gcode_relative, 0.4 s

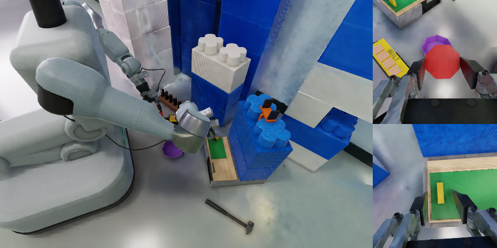R 534 -118 106, 52 -15 -84, -27 -96 0, 40. L 248 65 230, 24 -65 -73, -87 -48 14, 51. Camera 160 -642 1022, 21 58 -79, 94 -35 0

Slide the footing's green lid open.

T1 G91 G1 X5.6 Y-2.3 Z-8.1 A0.0 B0.0 C0.0 S39.9
T2 G91 G1 X-0.9 Y1.4 Z-1.8 A0.2 B0.0 C0.0 S8.8
